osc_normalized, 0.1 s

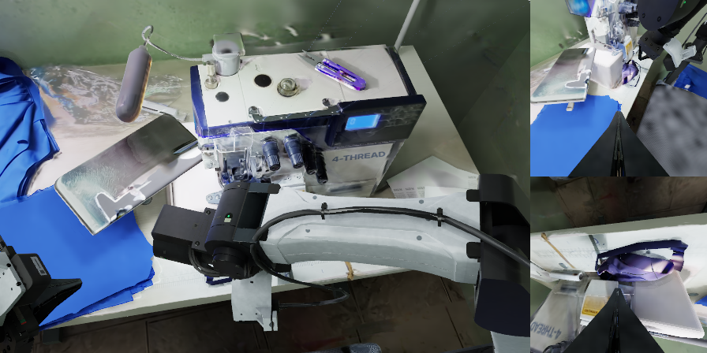R 225 -70 87, 37 -23 -90, 15 97 -19, 0. L 183 185 150, 44 -77 -47, -87 -50 0, 0. Camera -16 11 709, 50 -15 -85, -17 -98 8

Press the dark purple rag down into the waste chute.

[-0.007, 0.087, -0.035, 0.075, -0.028, 0.006, 1.00, 0.000, 0.000, 0.000, 0.000, 0.000, 0.000, 1.00]
